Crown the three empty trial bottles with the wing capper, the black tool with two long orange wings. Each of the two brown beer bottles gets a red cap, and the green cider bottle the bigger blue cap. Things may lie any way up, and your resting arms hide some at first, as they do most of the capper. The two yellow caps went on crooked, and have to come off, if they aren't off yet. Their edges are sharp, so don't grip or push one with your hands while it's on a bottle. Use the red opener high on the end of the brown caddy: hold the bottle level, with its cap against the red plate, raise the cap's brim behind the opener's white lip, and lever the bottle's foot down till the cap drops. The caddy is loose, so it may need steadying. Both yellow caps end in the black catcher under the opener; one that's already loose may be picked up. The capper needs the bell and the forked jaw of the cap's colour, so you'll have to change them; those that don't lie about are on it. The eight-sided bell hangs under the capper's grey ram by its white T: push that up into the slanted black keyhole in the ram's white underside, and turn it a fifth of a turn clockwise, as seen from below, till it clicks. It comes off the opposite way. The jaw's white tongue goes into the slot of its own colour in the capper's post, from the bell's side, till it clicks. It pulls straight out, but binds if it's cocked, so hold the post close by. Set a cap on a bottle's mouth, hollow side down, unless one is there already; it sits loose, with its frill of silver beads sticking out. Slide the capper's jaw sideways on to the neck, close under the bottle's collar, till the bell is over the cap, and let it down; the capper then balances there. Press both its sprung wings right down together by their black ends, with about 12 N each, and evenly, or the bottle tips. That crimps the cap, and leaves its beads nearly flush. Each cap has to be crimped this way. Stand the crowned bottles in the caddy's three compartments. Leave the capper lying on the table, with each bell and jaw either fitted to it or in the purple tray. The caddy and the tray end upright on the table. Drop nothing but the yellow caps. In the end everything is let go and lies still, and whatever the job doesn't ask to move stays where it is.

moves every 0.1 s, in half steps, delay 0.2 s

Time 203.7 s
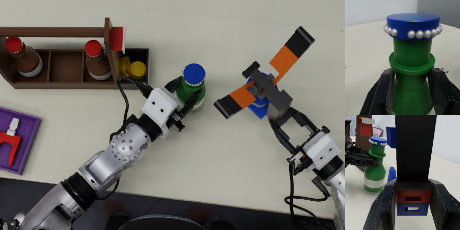C575 R547709306437499578577487562030e575694227 L511721323567511573574500433032e447709255

R506504495495506507490 L500506500
R497498494 L500504498
R495496494 L500504498
R497498494 L500504498
R495498492 L500504498
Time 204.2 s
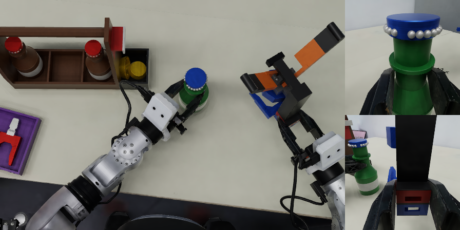C575 R551711307447501585585503552030e575694224 L512722323568506573573500432032e448710254

R497498494 L500504498
R495498494 L500504498
R498498498 L500504498
L500504498
L500504498
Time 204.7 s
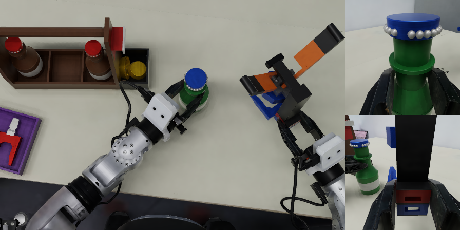C575 R551711306447500585585502553030e575694223 L512722323568506573573501431032e449710254

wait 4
L500502500498500500518
L500502500498500500518
L500502500500500500515
L500486504
L500486504
